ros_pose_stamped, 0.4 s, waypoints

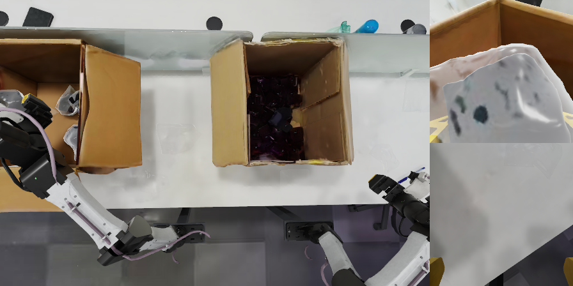R 197 -449 218, 33 -23 -91, -57 -82 0, 93. L 431 662 351, 66 62 -43, 69 -72 1, 70. Camera 294 172 984, 8 -5 -100, -1 -100 5
right_pose: {position: {x: 0.1969, y: -0.4486, z: 0.2180}, orientation: {x: 0.933, y: -0.294, z: 0.197, w: 0.061}}
right_gripper: {position: 0.0933}
left_pose: {position: {x: 0.4310, y: 0.6621, z: 0.3512}, orientation: {x: -0.782, y: -0.319, z: -0.499, w: 0.195}}
left_gripper: {position: 0.0700}

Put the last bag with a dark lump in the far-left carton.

right_pose: {position: {x: 0.1970, y: -0.4486, z: 0.2179}, orientation: {x: 0.933, y: -0.294, z: 0.197, w: 0.061}}
right_gripper: {position: 0.0937}
left_pose: {position: {x: 0.4371, y: 0.6656, z: 0.3377}, orientation: {x: -0.791, y: -0.309, z: -0.494, w: 0.188}}
left_gripper: {position: 0.0308}
